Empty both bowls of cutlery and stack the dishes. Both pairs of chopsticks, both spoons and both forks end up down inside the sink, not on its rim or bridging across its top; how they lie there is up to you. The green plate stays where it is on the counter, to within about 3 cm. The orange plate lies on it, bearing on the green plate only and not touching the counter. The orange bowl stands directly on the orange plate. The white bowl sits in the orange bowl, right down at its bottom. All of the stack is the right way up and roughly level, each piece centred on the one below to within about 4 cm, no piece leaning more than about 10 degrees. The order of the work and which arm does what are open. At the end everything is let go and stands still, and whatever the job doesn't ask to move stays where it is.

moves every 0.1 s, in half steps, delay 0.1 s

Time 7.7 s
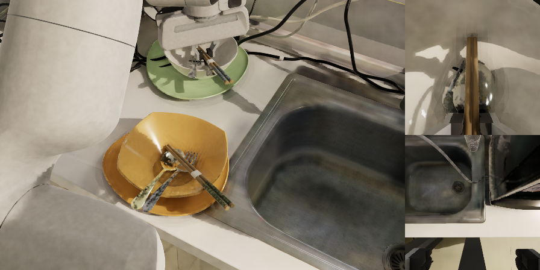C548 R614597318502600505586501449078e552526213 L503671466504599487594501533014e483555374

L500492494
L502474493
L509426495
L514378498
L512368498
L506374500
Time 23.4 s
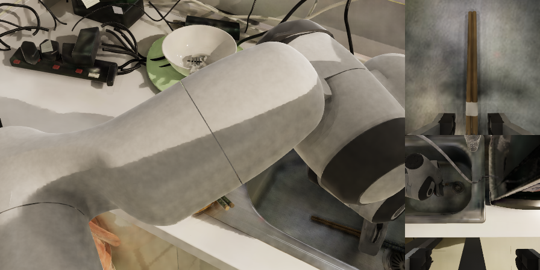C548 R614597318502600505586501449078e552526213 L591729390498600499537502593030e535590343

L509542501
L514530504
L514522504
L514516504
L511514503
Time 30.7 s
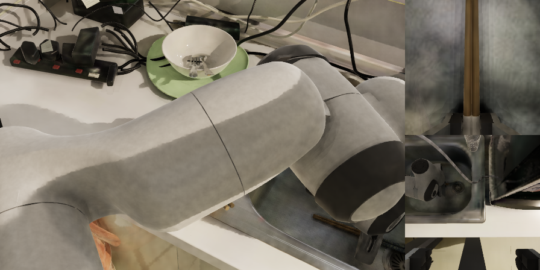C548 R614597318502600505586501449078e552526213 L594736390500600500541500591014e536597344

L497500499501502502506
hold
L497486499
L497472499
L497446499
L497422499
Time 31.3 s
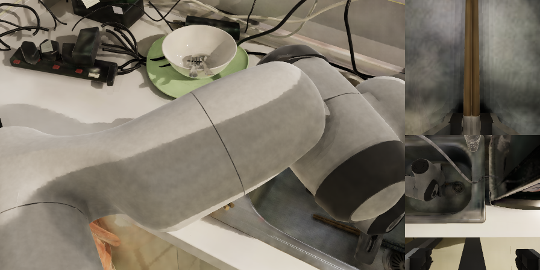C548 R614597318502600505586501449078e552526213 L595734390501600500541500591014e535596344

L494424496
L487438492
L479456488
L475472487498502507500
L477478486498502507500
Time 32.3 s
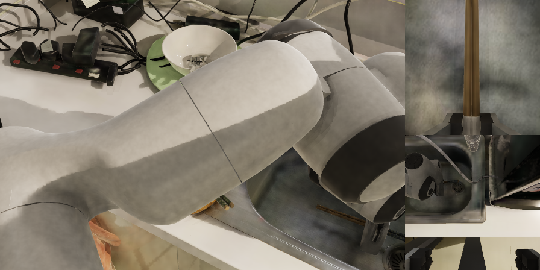C548 R614597318502600505586501449078e552526213 L594725390501600499541501591014e535588343

L497504499
L499508503
L502506506
L504506505
L504506507
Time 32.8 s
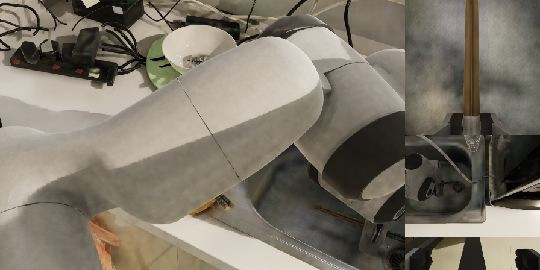C548 R614597318502600505586501449078e552526213 L593725389500600499541501591014e535587343

L504506505
L504506505
L506506504
L505506503
L505506503
L485512513502516499500
L469518521502528499500
L461518523502530499500
L459520522499528498500
L461520517497528499500
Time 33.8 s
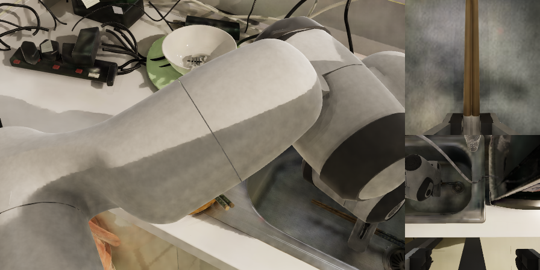C548 R614597318502600505586501449078e552526213 L589728392499600501554500584014e534589345

L473512507497520497500
L481512500497512497500
L488512495497504497500
L491514492
L494512494
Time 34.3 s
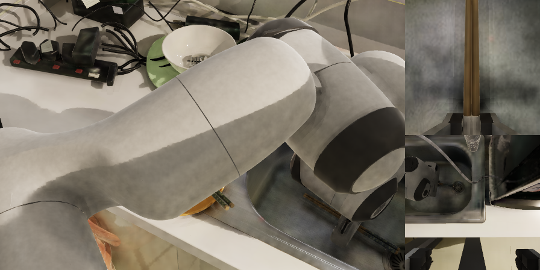C548 R614597318502600505586501449078e552526213 L586731394498600501561500579014e533591347

L496514495
L499514496
L499516498
L502514499
L504510501496500495500
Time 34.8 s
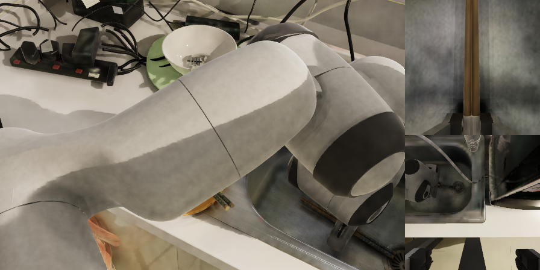C548 R614597318502600505586501449078e552526213 L584734394497600501561501579014e533592347

L507506502496500495500
L507502502496498495518
L507500502498498494518
L506500500496498495513
L504500501
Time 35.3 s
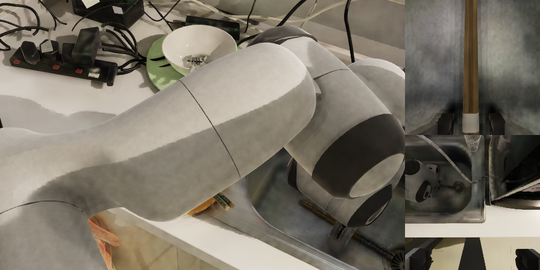C548 R614597318502600505586501449078e552526213 L585735394499600501561500579033e533593348

hold
hold
hold
hold
hold
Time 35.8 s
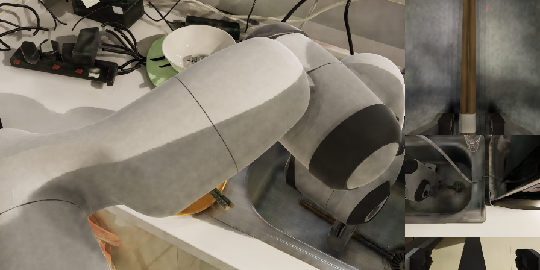C548 R614597318502600505586501449078e552526213 L585735394500600499561501580032e532593350

hold
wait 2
L469462495
L438426490
L407390484
L382358479
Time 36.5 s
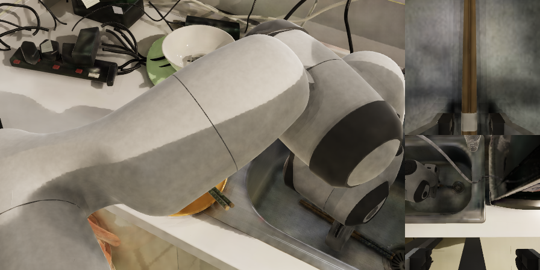C548 R614597318502600505586501449078e552526213 L582732394501600501562498579032e531588350

L400376477
L398368472
L397366466
L400350469
L419380471
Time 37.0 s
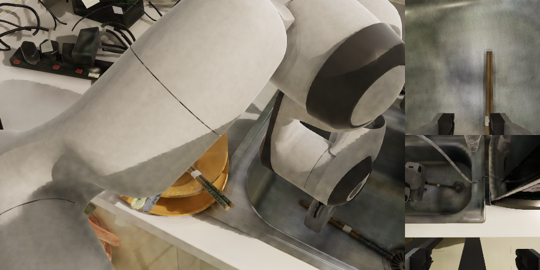C548 R614597318502600505586501449078e552526213 L568712393500600501562499579032e524567350

L426368478
L431356487
L431340493
L441372492
L431374507494504502500
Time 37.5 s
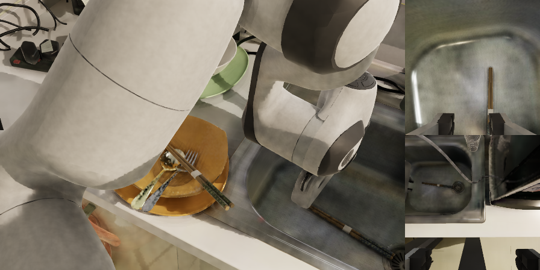C548 R614597318502600505586501449078e552526213 L559687395501600501562498579032e513547346

L419380524494512502500
L413398536492522501500
L410412546489528499500
L414428546489530499500
L419442543489532497500
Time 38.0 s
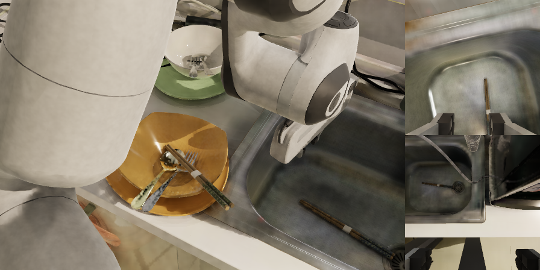C548 R614597318502600505586501449078e552526213 L547671407502600498573500568032e501536344

L429452540489532497495
L434456542489530497495
L437456547489530497500
L441456552489530497500
L442454556487530498500
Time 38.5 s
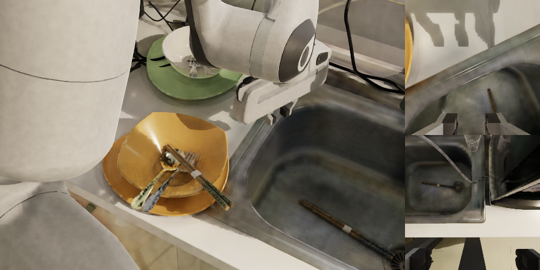C548 R614597318502600505586501449078e552526213 L535665418503600493585501552025e492533348

L442454556487530498500
L445456558488530495496
L445456558488530495500
L444460556488530495495
L445464558489530497500
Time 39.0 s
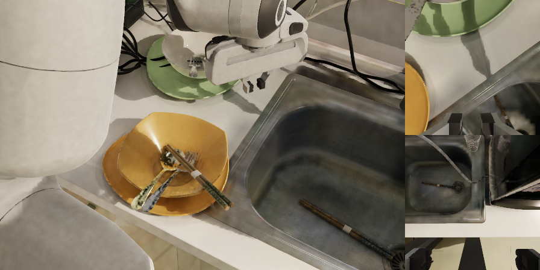C548 R614597318502600505586501449078e552526213 L526658430503599488593501536018e487533351

L446470559489532497500
L447480563488534495500
L446494568486534496500
L447506570487530498500
L463512550489520499500
